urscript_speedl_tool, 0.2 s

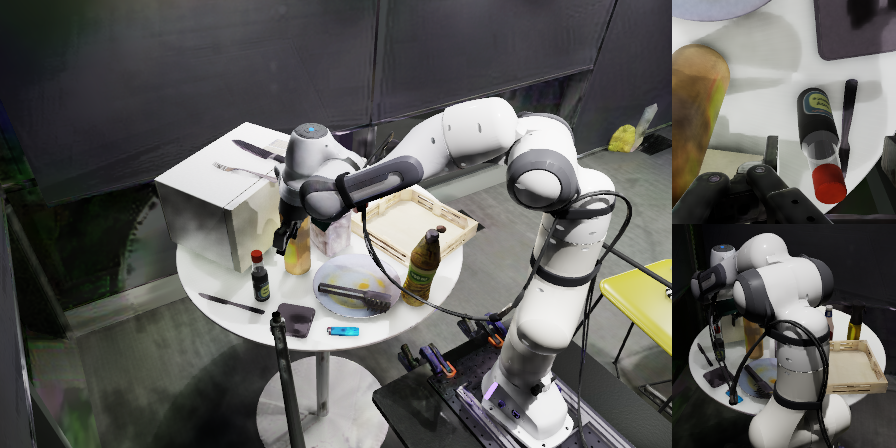R -121 816 933, -20 98 7, -36 -1 -93, 65. Camera 1031, 0 63 78, 100 0 0

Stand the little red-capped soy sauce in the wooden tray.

speedl(in_tool([-0.070, 0.019, 0.008, 0.00, -0.08, 0.03]), a=5)
rq_move(68)
